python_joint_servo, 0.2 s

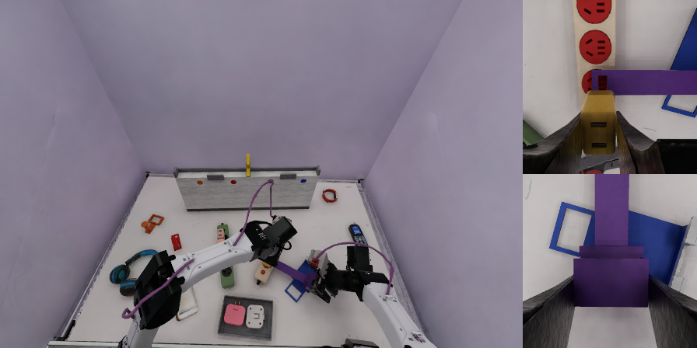R joints -5 67 31 -34 -43 -62, 222 -230 64, 32 66 -68, 90 -44 0, 58. L joints -56 120 102 -49 -13 -26, 289 -70 108, 40 -20 -89, -44 -90 0, 26. Camera -46 -24 880, 69 -1 -72, 1 -100 3
right.servo_j([-0.087, 1.169, 0.542, -0.597, -0.755, -1.080])
right.gripper.move(0.058)
left.servo_j([-0.969, 2.086, 1.782, -0.855, -0.223, -0.452])
left.gripper.move(0.026)

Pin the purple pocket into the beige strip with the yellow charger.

right.servo_j([-0.079, 1.168, 0.519, -0.579, -0.749, -1.080])
right.gripper.move(0.018)
left.servo_j([-0.966, 2.098, 1.777, -0.833, -0.220, -0.452])
left.gripper.move(0.000)
